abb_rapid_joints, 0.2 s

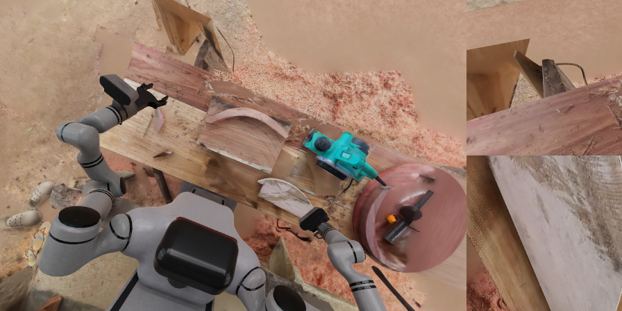R joints 5 44 -144 -109 -117 -51 150, 115 -457 41, -6 -14 -99, 91 -42 0, 64. L joints 0 -118 57 117 141 95 -147, 341 328 126, 57 -15 -81, -29 -96 -3, 64. Camera 313 14 908, -9 -4 -99, 39 -92 0
T_ROB_R: MoveAbsJ [4.8,44.3,-143.5,-109.5,-117.4,-50.9,149.7], vmax, fine, tool0;
T_ROB_R: g_MoveTo 63.6;
T_ROB_L: MoveAbsJ [-0.3,-118.1,56.8,116.7,141.1,95.1,-147.5], vmax, fine, tool0;
T_ROB_L: g_MoveTo 64.2;

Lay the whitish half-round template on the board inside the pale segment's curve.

T_ROB_R: MoveAbsJ [4.7,45.9,-144.1,-108.1,-118.4,-50.8,149.6], vmax, fine, tool0;
T_ROB_R: g_MoveTo 64.2;
